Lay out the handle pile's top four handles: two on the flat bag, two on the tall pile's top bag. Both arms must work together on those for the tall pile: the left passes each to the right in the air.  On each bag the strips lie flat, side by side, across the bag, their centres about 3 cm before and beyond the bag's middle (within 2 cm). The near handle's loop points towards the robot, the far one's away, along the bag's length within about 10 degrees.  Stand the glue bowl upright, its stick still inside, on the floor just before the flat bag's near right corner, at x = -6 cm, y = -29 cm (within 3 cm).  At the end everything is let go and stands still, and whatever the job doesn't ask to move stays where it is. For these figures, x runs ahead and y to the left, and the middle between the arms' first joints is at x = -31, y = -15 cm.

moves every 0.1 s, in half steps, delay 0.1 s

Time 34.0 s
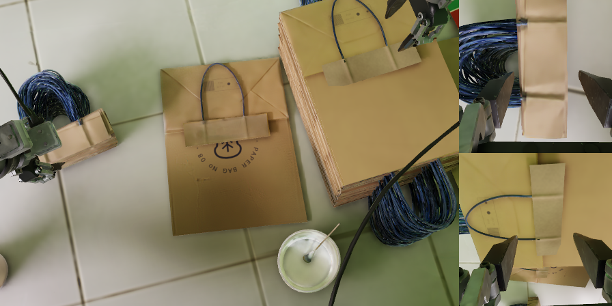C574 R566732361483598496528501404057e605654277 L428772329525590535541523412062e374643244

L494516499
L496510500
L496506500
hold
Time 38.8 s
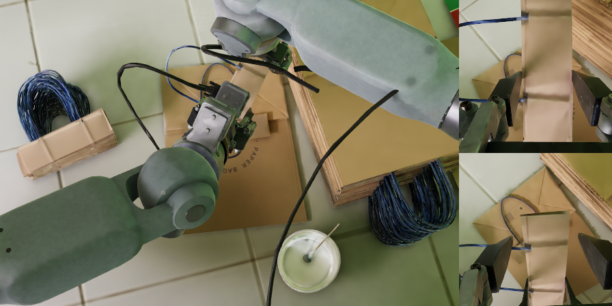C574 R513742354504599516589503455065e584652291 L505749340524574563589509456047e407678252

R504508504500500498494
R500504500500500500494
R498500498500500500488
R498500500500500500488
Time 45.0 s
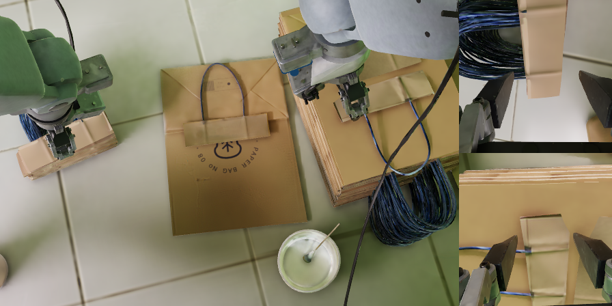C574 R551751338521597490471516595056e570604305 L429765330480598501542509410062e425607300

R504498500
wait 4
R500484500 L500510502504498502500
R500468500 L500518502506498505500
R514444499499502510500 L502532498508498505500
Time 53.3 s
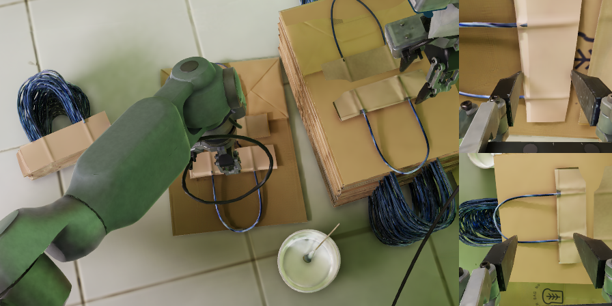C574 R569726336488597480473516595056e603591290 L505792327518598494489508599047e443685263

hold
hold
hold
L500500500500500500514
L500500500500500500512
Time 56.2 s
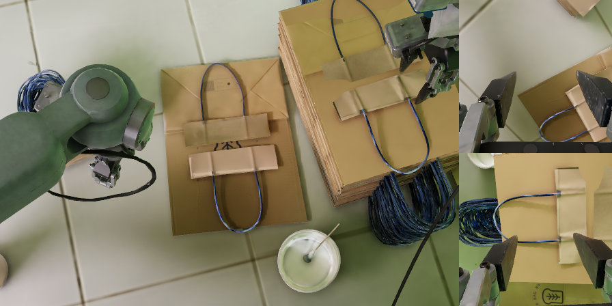C574 R569726336488597480473516595056e603591290 L459755316492600503539500592058e396665257

hold
hold
hold
hold
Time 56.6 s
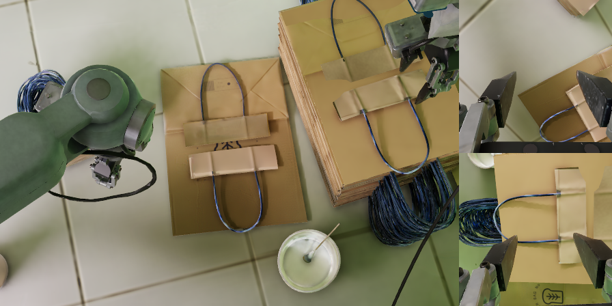C574 R569726336488597480472516595056e603591290 L459754315492600503540500592058e396665257

hold
hold
hold
hold
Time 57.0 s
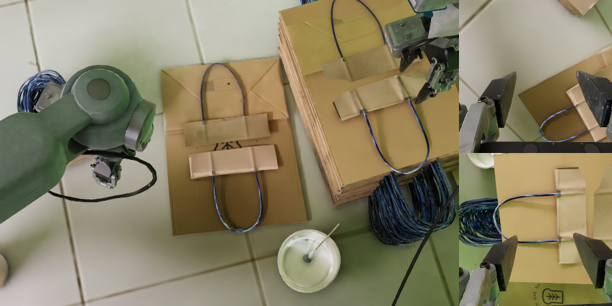C574 R569726336488597480472516595056e603591290 L459754315492600503540500592058e396665257

hold
hold
hold
hold
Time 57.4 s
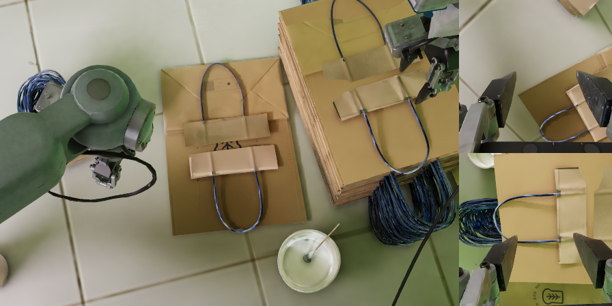C574 R569726336488597480472516595056e603591290 L459754315492600503540500592058e396665257

done
